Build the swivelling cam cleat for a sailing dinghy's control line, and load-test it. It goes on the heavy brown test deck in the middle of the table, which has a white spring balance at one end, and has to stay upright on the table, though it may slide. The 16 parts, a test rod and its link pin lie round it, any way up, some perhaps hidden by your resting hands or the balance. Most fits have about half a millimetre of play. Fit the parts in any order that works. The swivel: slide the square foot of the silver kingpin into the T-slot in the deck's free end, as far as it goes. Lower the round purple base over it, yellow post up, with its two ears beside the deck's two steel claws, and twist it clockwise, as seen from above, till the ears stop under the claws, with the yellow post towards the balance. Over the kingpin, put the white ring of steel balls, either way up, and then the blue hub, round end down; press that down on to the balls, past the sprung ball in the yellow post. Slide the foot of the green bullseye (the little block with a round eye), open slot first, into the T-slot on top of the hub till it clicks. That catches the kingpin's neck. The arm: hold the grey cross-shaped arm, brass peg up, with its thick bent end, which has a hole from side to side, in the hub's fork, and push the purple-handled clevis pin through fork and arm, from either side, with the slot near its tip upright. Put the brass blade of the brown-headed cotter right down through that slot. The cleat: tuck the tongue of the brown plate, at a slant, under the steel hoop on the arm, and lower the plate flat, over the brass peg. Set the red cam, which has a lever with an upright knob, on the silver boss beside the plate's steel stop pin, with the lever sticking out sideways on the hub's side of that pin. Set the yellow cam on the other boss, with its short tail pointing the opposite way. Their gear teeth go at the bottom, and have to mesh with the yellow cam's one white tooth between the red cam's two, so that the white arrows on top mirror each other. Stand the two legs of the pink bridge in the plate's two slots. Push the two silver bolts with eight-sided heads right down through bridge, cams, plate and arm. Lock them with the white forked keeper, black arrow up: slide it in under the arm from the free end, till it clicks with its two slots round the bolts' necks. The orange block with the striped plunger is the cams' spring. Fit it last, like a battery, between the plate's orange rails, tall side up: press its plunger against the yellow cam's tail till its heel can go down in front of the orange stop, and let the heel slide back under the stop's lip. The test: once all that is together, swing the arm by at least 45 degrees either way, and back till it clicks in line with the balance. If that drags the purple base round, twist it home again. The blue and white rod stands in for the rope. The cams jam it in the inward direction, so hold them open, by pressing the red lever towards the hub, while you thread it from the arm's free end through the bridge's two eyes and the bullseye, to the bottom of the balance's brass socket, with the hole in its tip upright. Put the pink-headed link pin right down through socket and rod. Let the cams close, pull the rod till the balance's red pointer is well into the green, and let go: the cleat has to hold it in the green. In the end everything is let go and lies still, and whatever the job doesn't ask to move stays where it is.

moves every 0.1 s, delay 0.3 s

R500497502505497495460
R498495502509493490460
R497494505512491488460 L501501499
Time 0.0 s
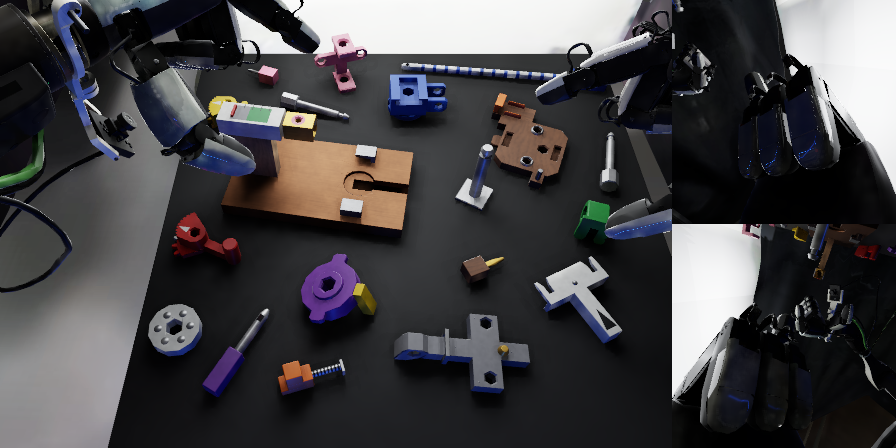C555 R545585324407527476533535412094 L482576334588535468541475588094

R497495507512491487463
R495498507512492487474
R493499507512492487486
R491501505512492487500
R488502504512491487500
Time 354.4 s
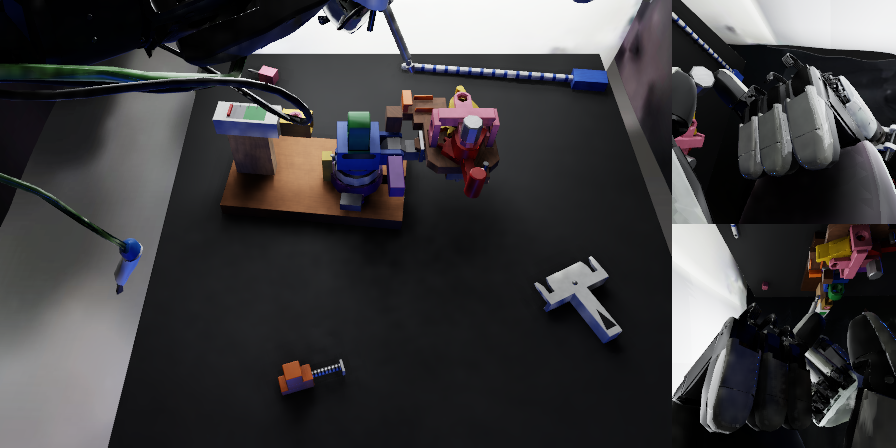C555 R540564351440556443552474419020 L506569357512595529587476543013

L522497485512511507490
L522497486512511508490
L522498486512512508490
L520499488512511508490
L514500492508507505490
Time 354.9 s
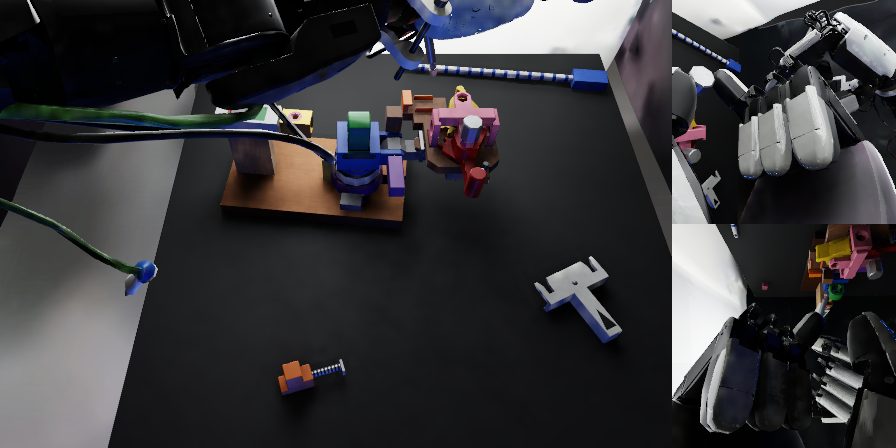C555 R540564351440556443552474419020 L515566351504586550597483520013

L512502493507506505490
L511502493508507505490
L512503493507507505490
L510502494505505503490
L508503496505505503490
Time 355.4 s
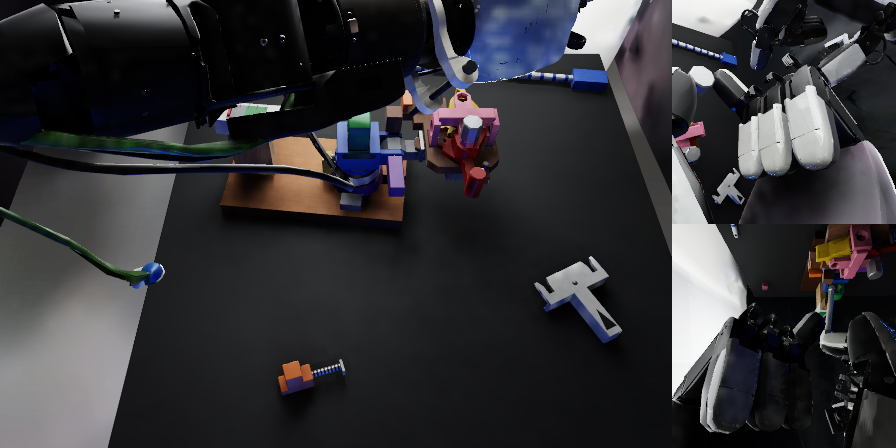C555 R540564351440556443552474419020 L520565348502578562599491507013

L506507496505506504490
L505509497507507505490
L505508498506506504490
L502505500503503502490
L502502500
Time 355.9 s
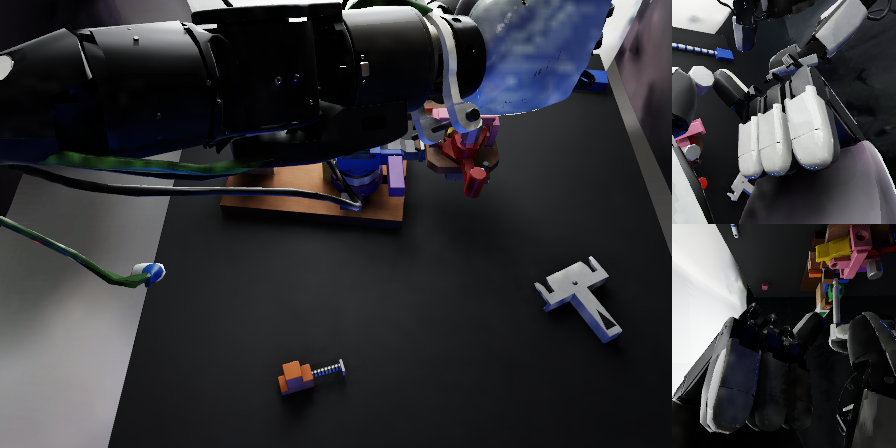C555 R540564351440556443552474419020 L524567345504571571600499495013

hold
L502501500
hold
hold
hold
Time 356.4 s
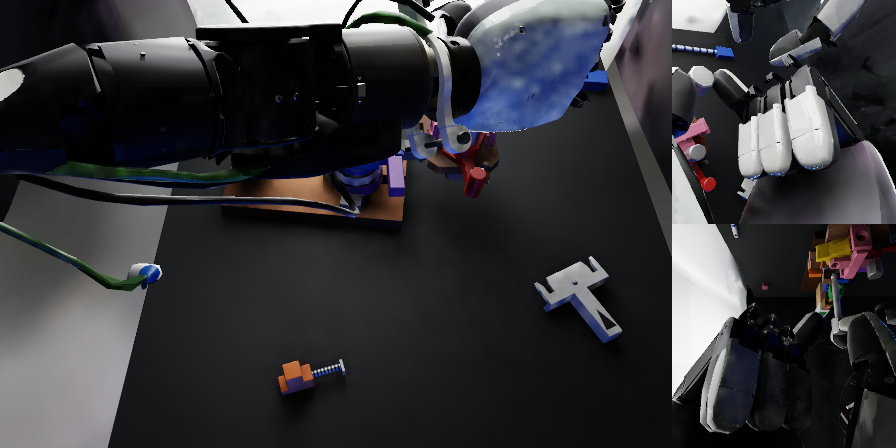C555 R540564351440556443552474419020 L525568346504569573600501493013

hold
hold
hold
hold
L499504500499500499490
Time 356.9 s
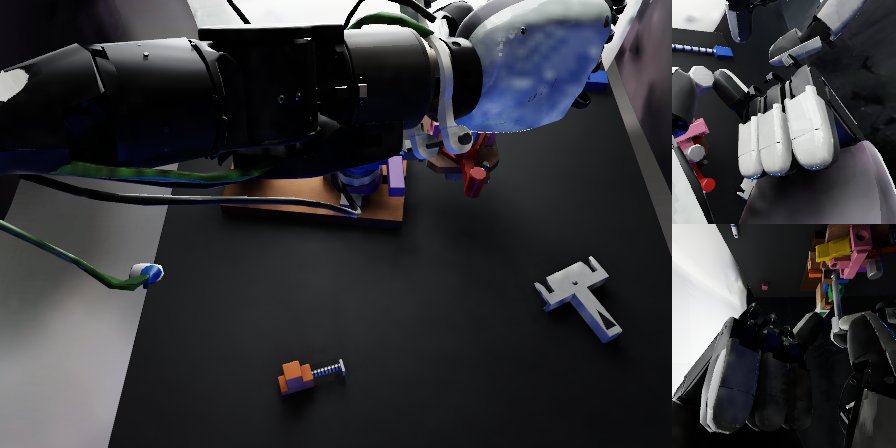C555 R540564351440556443552474419020 L525568346505569573600501492013

L499507500
L499507499498500500490
L499506499
L500504500
L500505501
L500506500
L500506500
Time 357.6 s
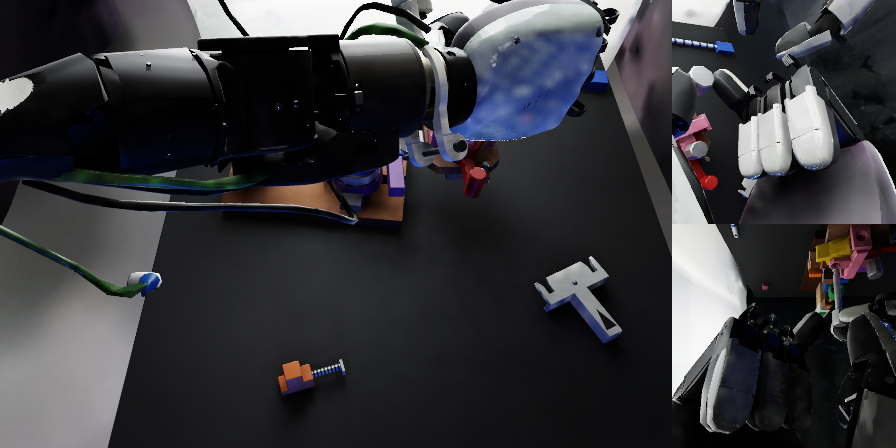C555 R540564351440556443552474419020 L525571345505570571600501492013

L500506500
L499505500
L499503500
hold
hold
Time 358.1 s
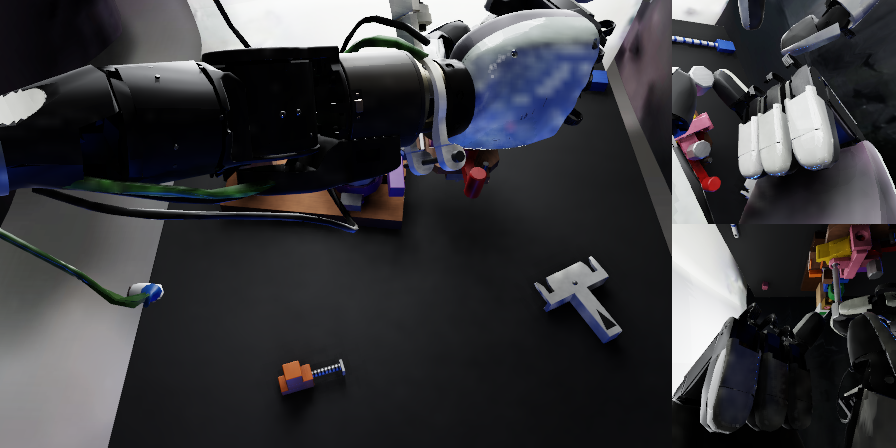C555 R540564351440556443552474419020 L525573345506570571600500492013

hold
L499505500
L499509501
L499513500
L500513500
L500514499499499501490
L500513500
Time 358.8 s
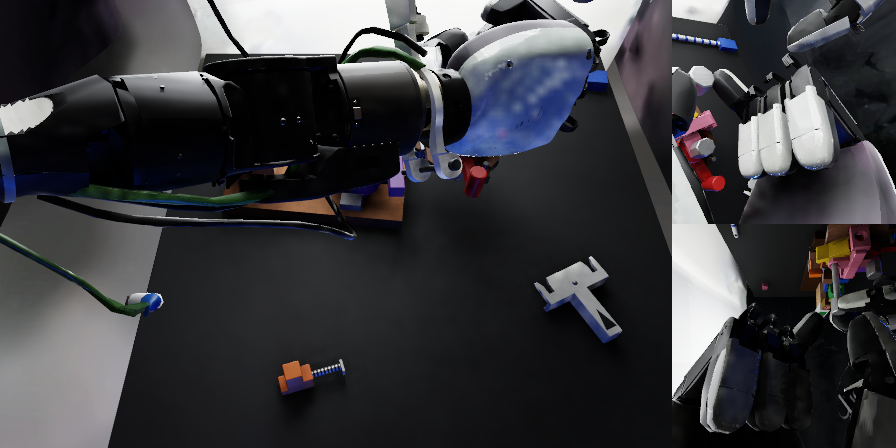C555 R540564351440556443552474419020 L525575346505569572600501492013

L500513500
L500512500
L499509500
L499508500
L499509500
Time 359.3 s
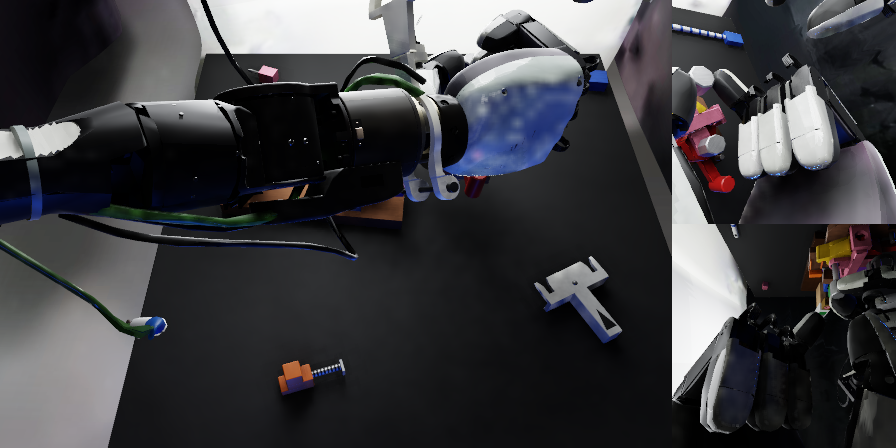C555 R540564351440556443552474419021 L525580346505570572600501492013

L500509499
L499509499
L499509500
L499506500
L500504500
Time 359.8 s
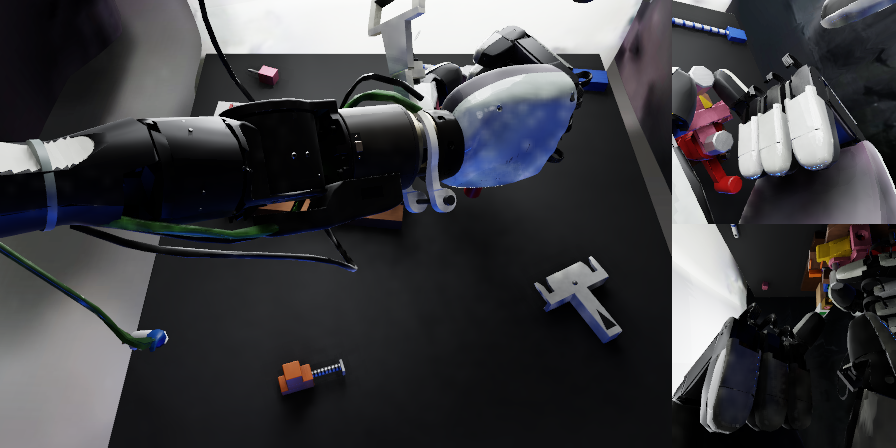C555 R540564351440556443552474419021 L525584346505569572600501492013

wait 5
L501500499
L503498498
L502497498500500501516
L501498500500500501516
L500498501500500500513
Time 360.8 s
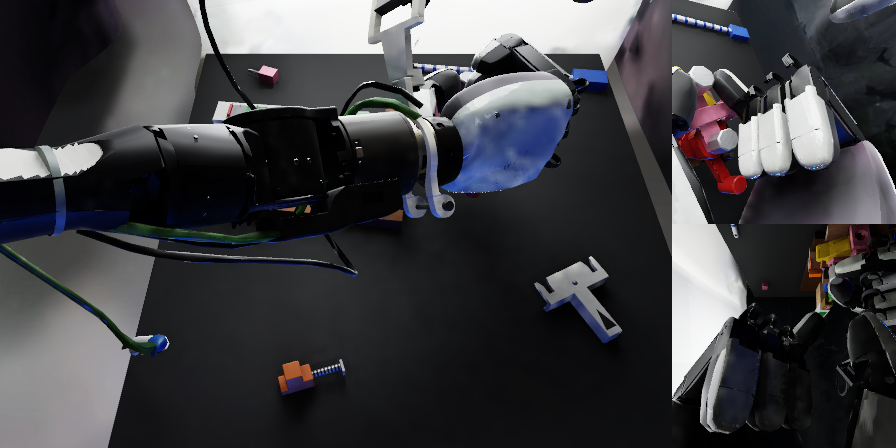C555 R540564351440556443552474419021 L525585346504570571600501493013

L500497501501500499508
L500497500501500499506
L501497500500500500505
L500498500500500500505
L501498500501500500505
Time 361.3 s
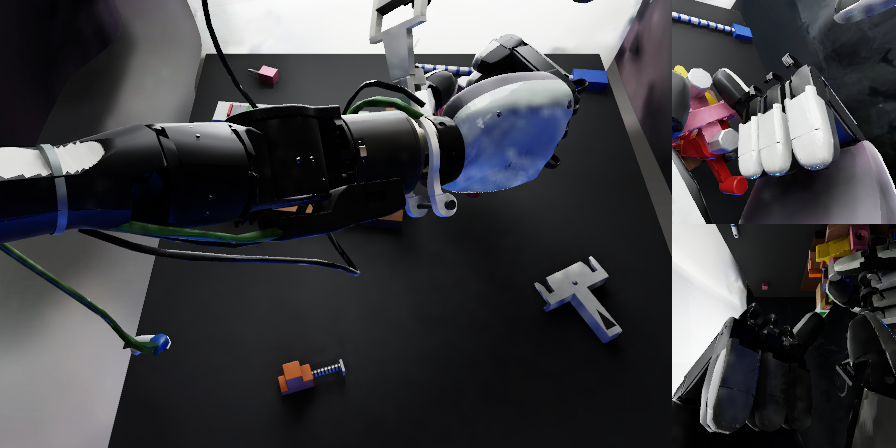C555 R540564351440556443552474419021 L525585346503570571600502494018

L500496497
L499495495
L498486486
L497477480
L498482485
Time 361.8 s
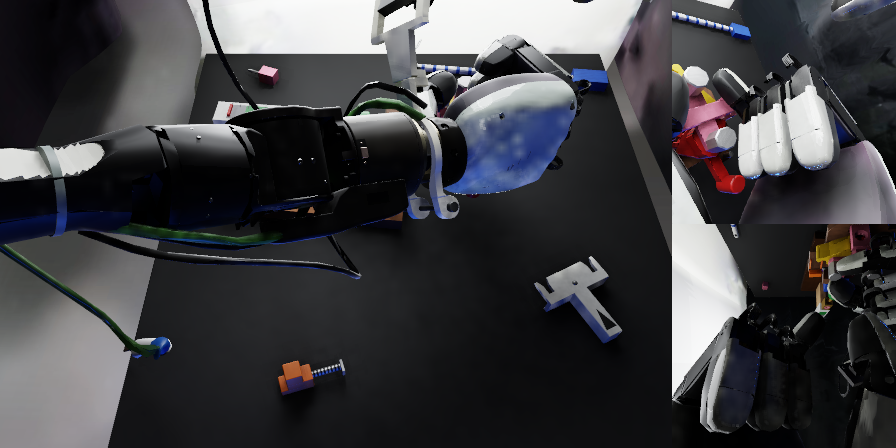C555 R540564351440556443552474419021 L525585345503570571600502493019

L498492494
L497499500
L497500502
L498500502
hold
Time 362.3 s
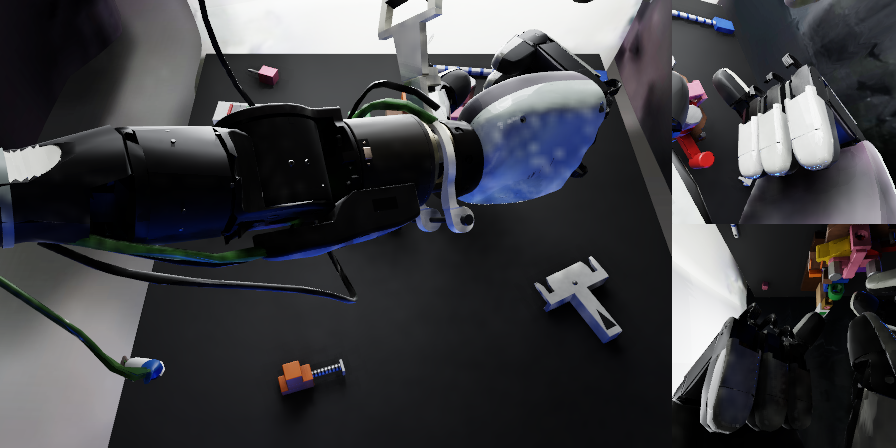C555 R540564351440556443552474419021 L526579338505570571600501492019

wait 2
L503490498498501498540
L506480496495502496540
L508478499495503496540
L509482500495503496532
L509489500495503497523
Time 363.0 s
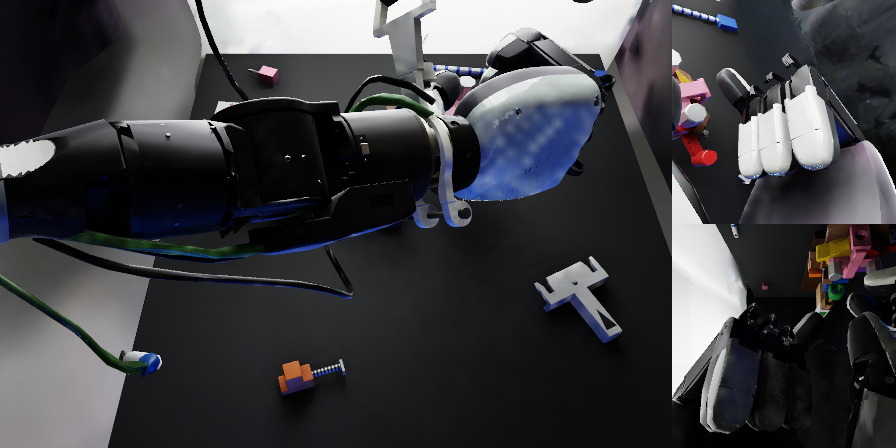C555 R540564351440556443552474419021 L525578339505573568600500493035

L509491499494503498515
L508494498493503499509
L506495499493503500506
L505497499492503501505
L504498499493502502505
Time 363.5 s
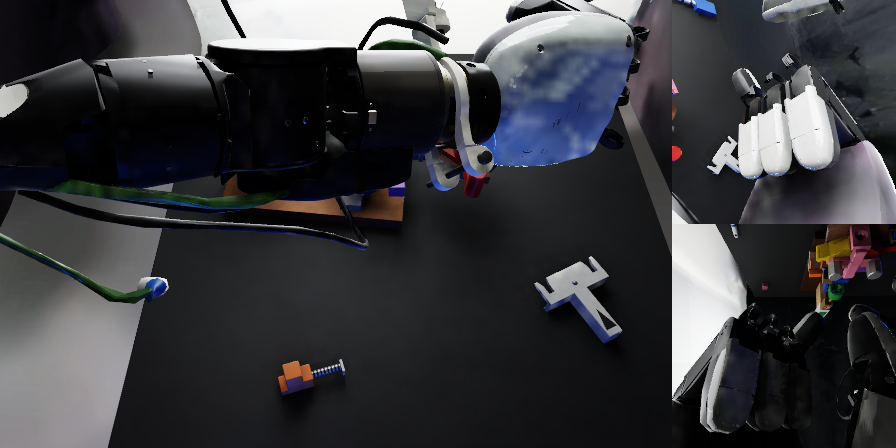C555 R540564351440556443552474419021 L529573337511582556599493490067

L501499501493501503505
L500500500492500504500
L496501502492498505500
L494501503493497505500
L495504504495497504500
